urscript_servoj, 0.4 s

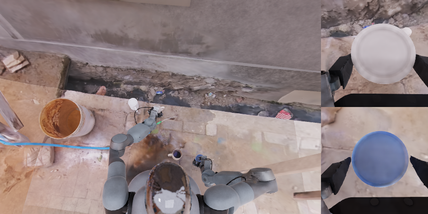R joints -22 29 -85 101 88 20 40, 271 -299 90, 51 0 -86, 0 -100 0, 92. L joints 7 -77 69 -41 -87 3 -19, 694 79 121, 70 -14 -70, -26 -96 -7, 81. Camera 75 22 1609, 40 1 -92, 3 -100 0
servoj([-0.3873, 0.5084, -1.4788, 1.7635, 1.5361, 0.3441, 0.7018]) # right
rq_move(1) # right
servoj([0.1135, -1.3489, 1.1995, -0.7134, -1.5200, 0.0578, -0.3381]) # left
rq_move(31) # left

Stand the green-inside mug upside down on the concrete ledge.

servoj([-0.3919, 0.5300, -1.4726, 1.7300, 1.5492, 0.3455, 0.6858]) # right
rq_move(0) # right
servoj([0.1250, -1.3634, 1.2020, -0.6778, -1.5176, 0.0483, -0.3196]) # left
rq_move(0) # left
